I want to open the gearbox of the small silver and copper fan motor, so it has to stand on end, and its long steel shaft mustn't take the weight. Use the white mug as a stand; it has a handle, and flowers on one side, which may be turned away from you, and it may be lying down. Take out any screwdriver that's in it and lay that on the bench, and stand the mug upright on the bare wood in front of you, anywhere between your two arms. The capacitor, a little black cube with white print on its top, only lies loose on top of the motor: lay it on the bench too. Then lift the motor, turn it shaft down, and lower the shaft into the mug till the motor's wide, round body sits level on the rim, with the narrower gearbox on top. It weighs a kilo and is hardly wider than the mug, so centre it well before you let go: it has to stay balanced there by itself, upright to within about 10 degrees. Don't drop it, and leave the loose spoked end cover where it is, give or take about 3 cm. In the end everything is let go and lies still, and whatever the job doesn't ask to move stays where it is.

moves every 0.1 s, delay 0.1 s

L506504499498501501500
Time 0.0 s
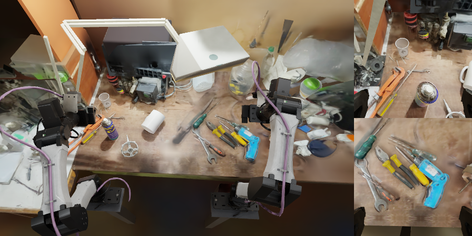C557 R580673368500589545600501498090 L403671375503555583600498498090

L512508499496502501500
L524515498492504502500
L530522498489504503500
L527523497489502503500
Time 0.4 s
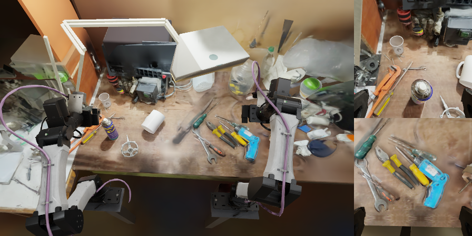C557 R580673368500589545600501498090 L409672375507558581600500492090

L524526498488501503500
L523528499487500503500
L526529501486500504500
L529529503485501504500
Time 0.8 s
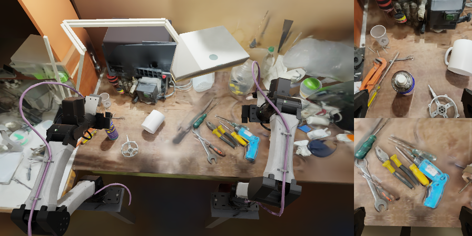C557 R580673368500589545600501498090 L420679374511567573599502483090

L528528504486501505500
L526524506487500505500
L527518509489501504500
L528516513490501504500
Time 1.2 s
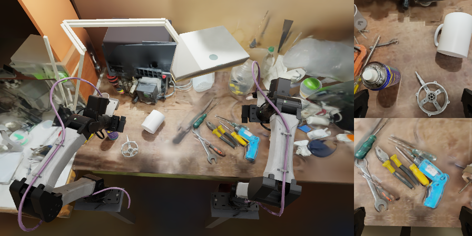C557 R580673368500589545600501498090 L431691375511580559597504476090

L527516514490502503500
L528517515489503503500
L528517517489503503500
L529517517489504503500
